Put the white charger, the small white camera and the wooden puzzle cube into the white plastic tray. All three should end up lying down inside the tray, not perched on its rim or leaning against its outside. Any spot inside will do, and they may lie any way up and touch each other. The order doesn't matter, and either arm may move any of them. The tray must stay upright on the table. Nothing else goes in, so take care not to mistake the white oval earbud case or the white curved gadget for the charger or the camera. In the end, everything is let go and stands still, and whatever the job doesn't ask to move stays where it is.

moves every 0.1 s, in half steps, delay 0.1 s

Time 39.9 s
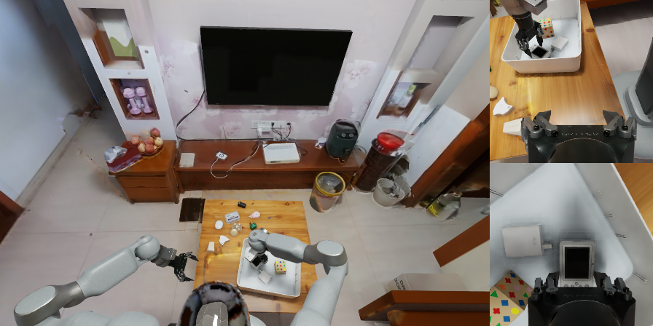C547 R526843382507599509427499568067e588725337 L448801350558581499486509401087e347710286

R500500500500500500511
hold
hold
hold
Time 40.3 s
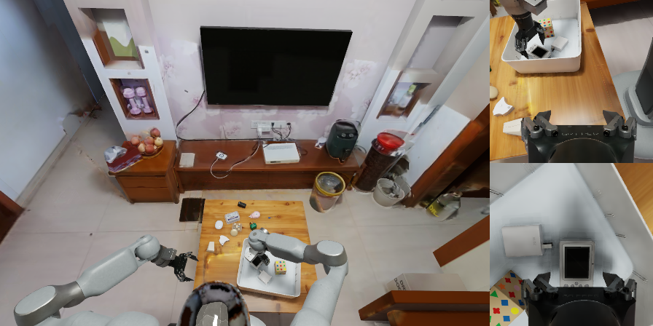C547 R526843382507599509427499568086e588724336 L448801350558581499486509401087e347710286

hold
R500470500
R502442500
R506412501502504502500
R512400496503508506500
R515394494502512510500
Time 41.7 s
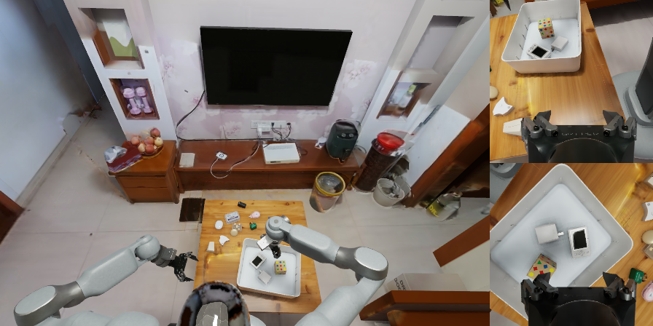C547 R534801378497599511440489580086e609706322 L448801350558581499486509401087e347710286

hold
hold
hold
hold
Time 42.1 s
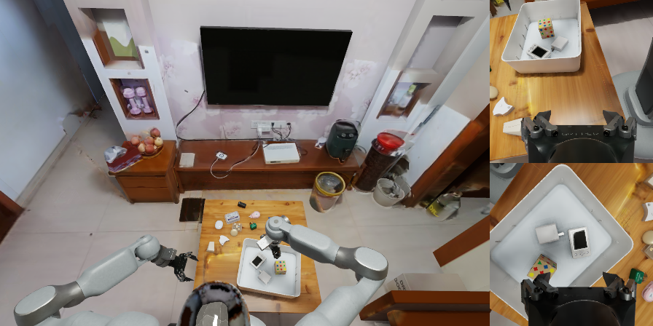C547 R534801377497599511440489580086e609706322 L448801350558581499486509401087e347710286

hold
hold
hold
hold
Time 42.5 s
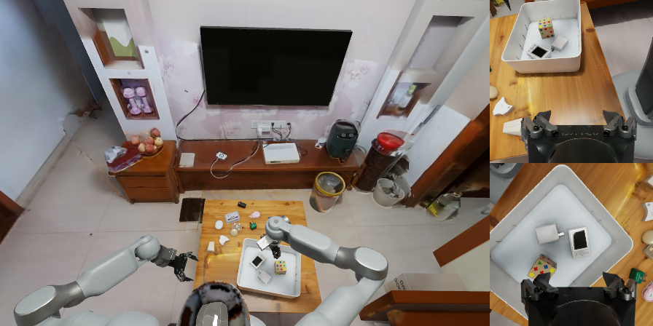C547 R534801377497599511441489580086e609706322 L448801350558581499486509401087e347710286

hold
hold
hold
hold
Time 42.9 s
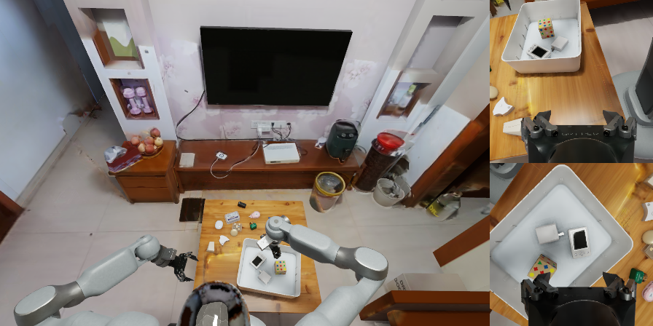C547 R534801377497599511441489580086e609706322 L448801350558581499486509401087e347710286

done
